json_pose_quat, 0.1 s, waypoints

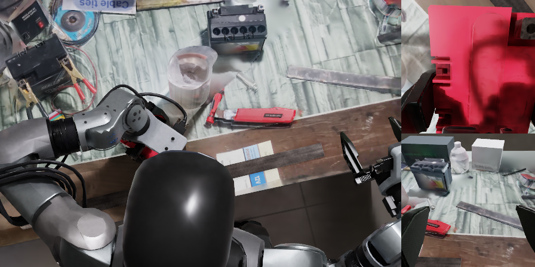R 240 -271 194, 87 40 -27, 40 -91 -6, 82. L 204 95 58, -13 -23 -96, -89 45 1, 69. Camera 25 -14 1002, 22 2 -98, 11 -99 0
{"right": {"position": [0.240, -0.271, 0.194], "rotation": [0.148, -0.783, -0.147, -0.586], "gripper": 0.082}, "left": {"position": [0.204, 0.095, 0.058], "rotation": [0.117, 0.519, -0.844, 0.067], "gripper": 0.069}}

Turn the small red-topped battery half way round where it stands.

{"left": {"position": [0.204, 0.095, 0.068], "rotation": [0.120, 0.519, -0.844, 0.067], "gripper": 0.028}}
